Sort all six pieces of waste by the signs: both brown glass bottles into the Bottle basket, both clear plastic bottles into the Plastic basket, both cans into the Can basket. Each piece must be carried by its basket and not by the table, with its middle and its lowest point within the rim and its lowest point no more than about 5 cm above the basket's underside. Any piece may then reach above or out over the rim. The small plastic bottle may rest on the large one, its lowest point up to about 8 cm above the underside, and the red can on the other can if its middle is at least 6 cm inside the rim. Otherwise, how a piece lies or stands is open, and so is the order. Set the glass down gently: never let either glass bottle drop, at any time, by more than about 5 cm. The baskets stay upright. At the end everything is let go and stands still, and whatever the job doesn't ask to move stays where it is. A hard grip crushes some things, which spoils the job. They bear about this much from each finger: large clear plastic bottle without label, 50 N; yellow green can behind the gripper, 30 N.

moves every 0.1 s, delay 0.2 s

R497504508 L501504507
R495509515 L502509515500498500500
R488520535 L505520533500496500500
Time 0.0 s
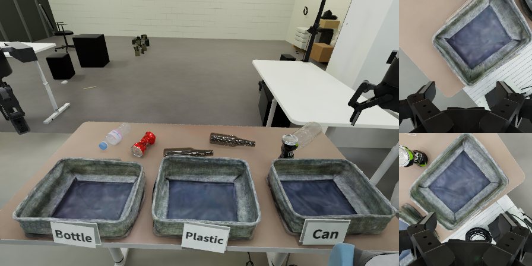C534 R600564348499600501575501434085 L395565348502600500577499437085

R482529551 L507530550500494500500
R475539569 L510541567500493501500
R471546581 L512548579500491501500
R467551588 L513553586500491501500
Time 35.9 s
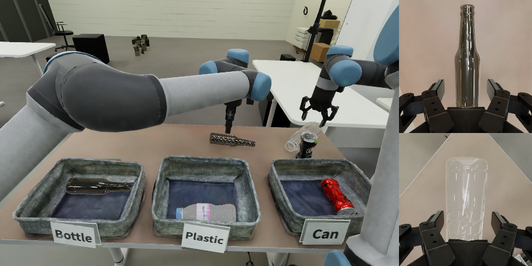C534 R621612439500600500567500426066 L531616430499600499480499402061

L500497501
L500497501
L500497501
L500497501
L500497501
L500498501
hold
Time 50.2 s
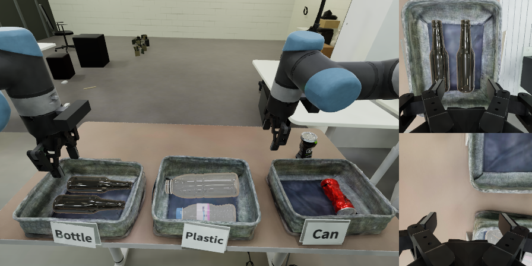C534 R557593381501599514502514401085 L415592345500600500498500400061

R604498554491500500500
R601498552491500500500
R584498544493500500500
R569498536494500500500
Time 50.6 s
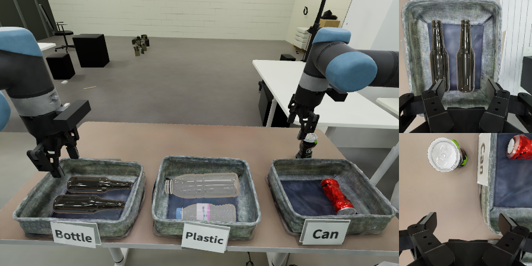C534 R582593394500600506502506400085 L415592345500600500498500400061

R547498525496500500500
R529498516
R516498509
R508498506
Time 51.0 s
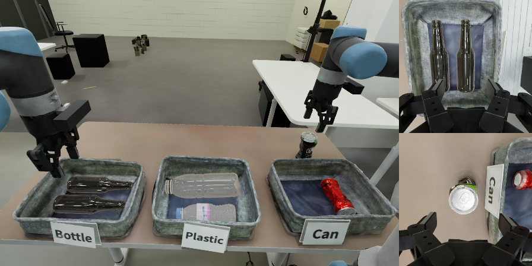C534 R599593402500600501502501400085 L415592345500600500498500400061

R505498504
R503498503
R501499502
hold
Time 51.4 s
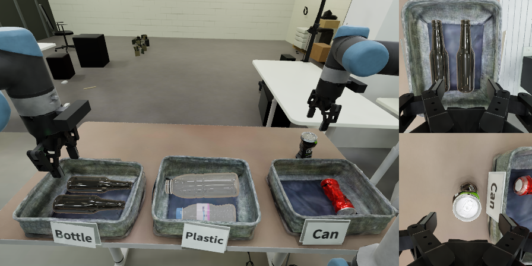C534 R602593404500600500502500400085 L415592345500600500498500400061

hold
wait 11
R500507499500500500493
R500515499500500500493
R499524499500500500493
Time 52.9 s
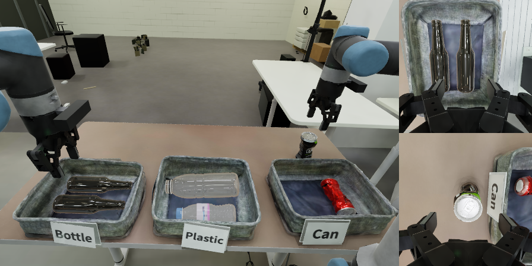C534 R602593404500600500502500400085 L415592345500600500498500400061

R500532500
R500536500
R500537500
R500529500
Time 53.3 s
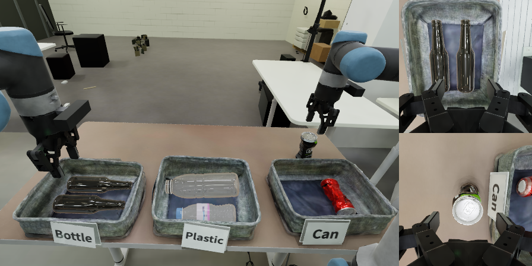C534 R602597404500600500502500400078 L415592345500600500498500400061

R500520500
R500512500
R500507500
R500505500
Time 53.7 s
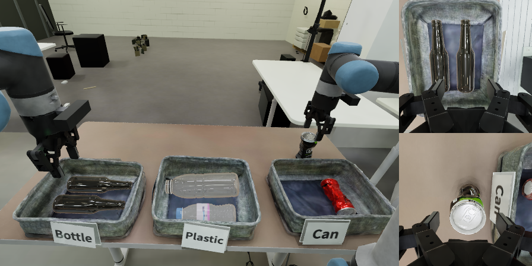C534 R602604404500600500502500400078 L415592345500600500498500400061

R500504500
R500503500
hold
hold
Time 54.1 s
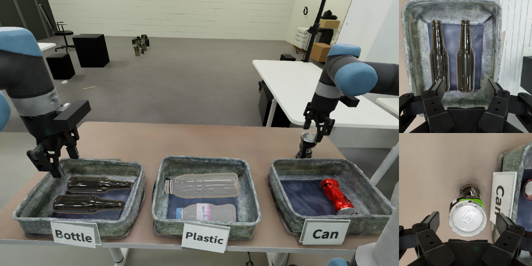C534 R602605404500600500502500400078 L415592345500600500498500400061

hold
hold
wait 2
R500499500500500500473
R500499500500500500473
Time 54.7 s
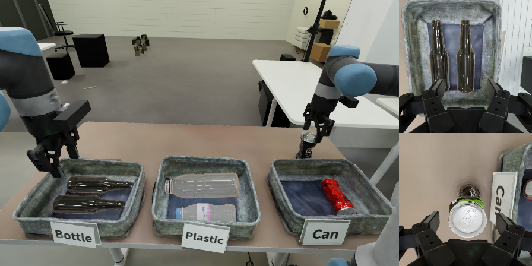C534 R602606404500600500502500400078 L415592345500600500498500400061

R500499500500500500473
hold
R500499500500500500488
hold
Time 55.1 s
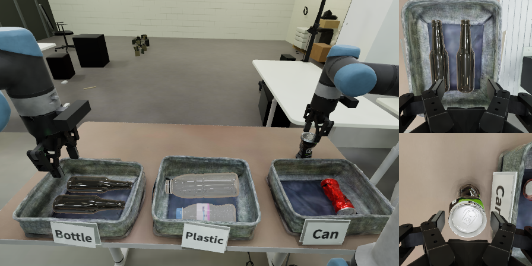C534 R602606404500600500502500400057 L415592345500600500498500400061

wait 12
R500501501
R500503501
R500504501
R500506500
R500507500
R500508499
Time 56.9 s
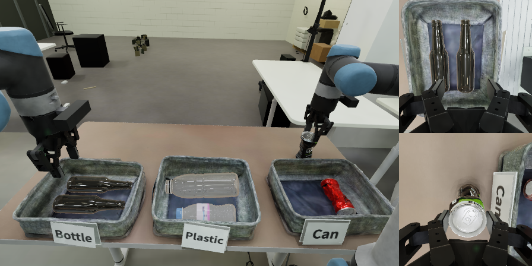C534 R602606404500600500502500400051 L415592345500600500498500400061

R500508498
R499507498
R499507498
R499507497
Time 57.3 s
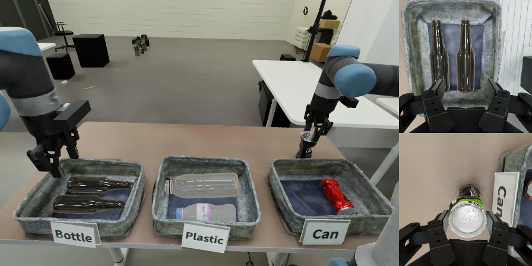C534 R602606405500600501502501400051 L415592345500600500498500400061

R499507497
R499506497
R499506497
R499506497
R499496497
R499486497
R499460497
R500436498
R498414494
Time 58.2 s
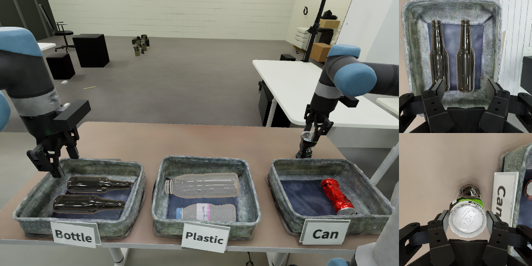C534 R602605405500600500502500400051 L415592345500600500498500400061

R496398490
R487401469
R478408449
R468432426
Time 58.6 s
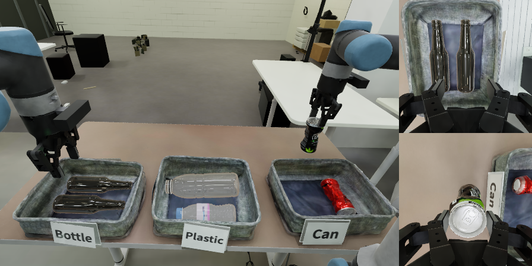C534 R602586404500600500502500400051 L415592345500600500498500400061

R461454410
R458482403
R457504400
R463532412
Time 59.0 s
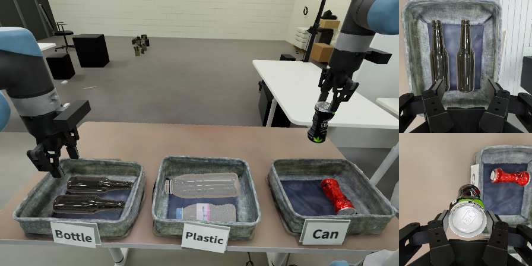C534 R595567389500600500502500400051 L415592345500600500498500400061

R468554425
R478574447
R486587466
R492589480
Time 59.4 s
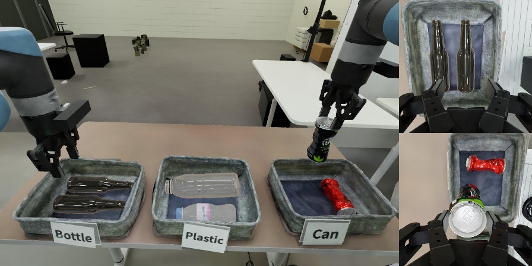C534 R586572368500600500502500400051 L415592345500600500498500400061

R495587489
R497573493
R498560495
R499541496
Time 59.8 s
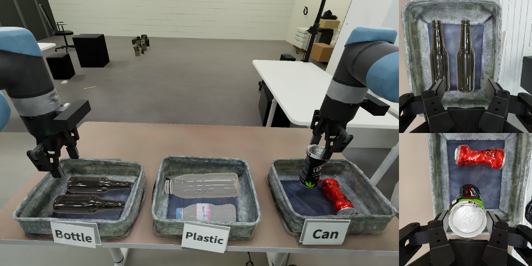C534 R583592362500600500502500400051 L415592345500600500498500400061

R499527496
R499516497
R499510497
R499507497
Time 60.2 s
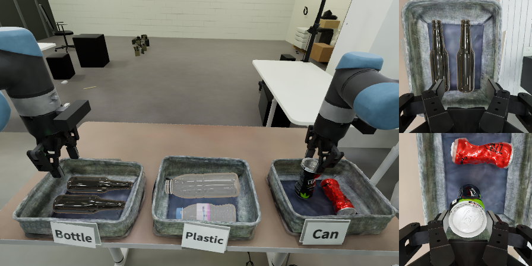C534 R583602361500600501502501400051 L415592345500600500498500400061

R500505498
R500504498
R500503498
hold
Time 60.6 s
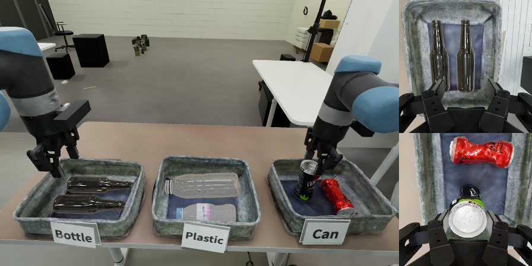C534 R583604361500600500502500400051 L415592345500600500498500400061

hold
hold
hold
hold
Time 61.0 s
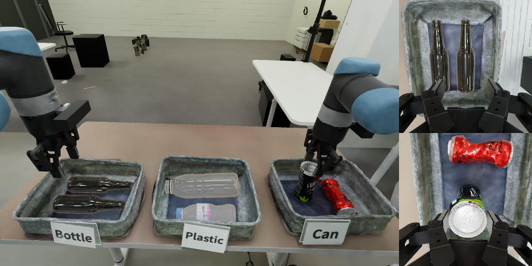C534 R583605361500600500502500400051 L415592345500600500498500400061

R500499501501500500519
R500499501501500500519
R500498501501500500519
R500498501500500500519
R500492500500500500505
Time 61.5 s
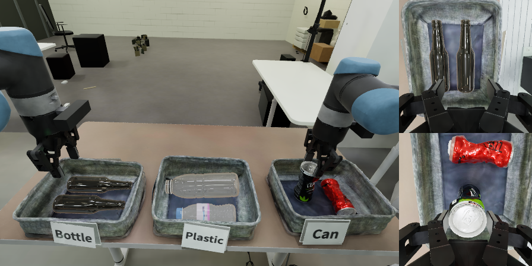C534 R583604361500600500502500400058 L415592345500600500498500400061

R500485500
R500470500
R500457501
R500455501
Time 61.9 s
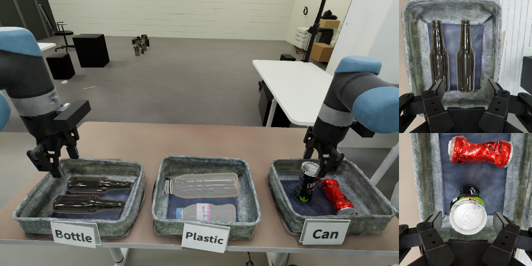C534 R583603361500600500502500400070 L415592345500600500498500400061

R500456501
R500468501
R500478501
R500487501
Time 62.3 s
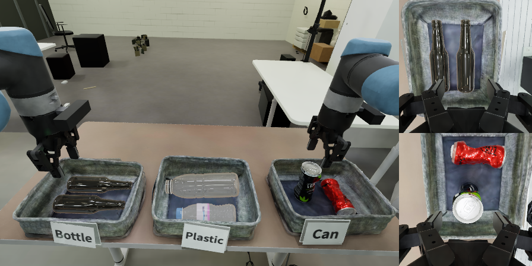C534 R583594361500600500502500400070 L415592345500600500498500400061

R500493501
R500496501
R500497501
R500498501
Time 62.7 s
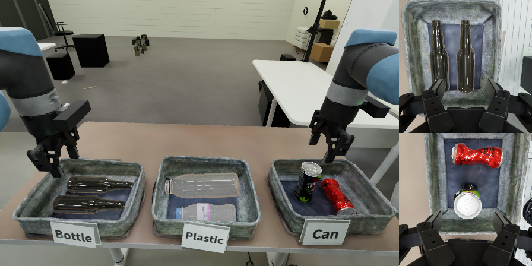C534 R583590360500600500502500400070 L415592345500600500498500400061

hold
hold
hold
hold
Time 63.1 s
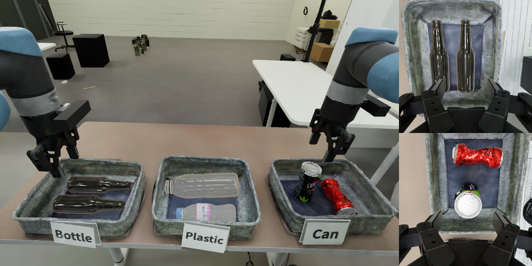C534 R583589361500600500502500400070 L415592345500600500498500400061

hold
hold
hold
hold
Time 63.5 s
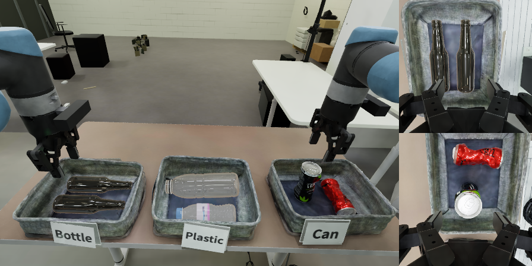C534 R583589361500600500502500400070 L415592345500600500498500400061

hold
hold
hold
hold
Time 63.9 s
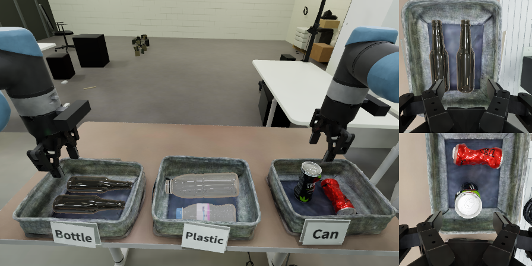C534 R583589361500600500502500400070 L415592345500600500498500400061

hold
hold
hold
hold
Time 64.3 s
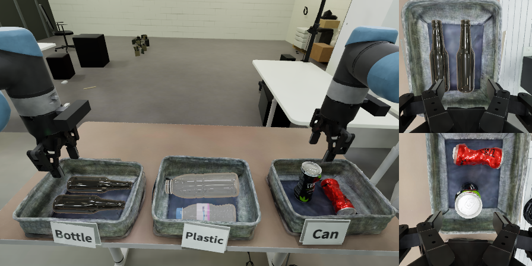C534 R583589361500600500502500400070 L415592345500600500498500400061

done
